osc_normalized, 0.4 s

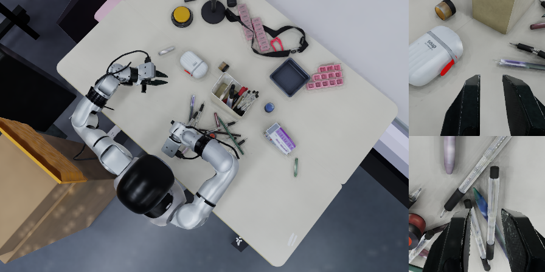R 192 59 69, 2 0 -100, -11 99 0, 22. L 300 226 133, 55 -66 -51, -77 -64 1, 16. Camera 138 -98 1328, 8 8 -99, 63 -77 -1

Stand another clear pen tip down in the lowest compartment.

[-0.008, 0.010, -0.010, -0.003, -0.007, 0.013, 0.42, 0.000, 0.000, 0.000, 0.000, 0.000, 0.000, 0.61]
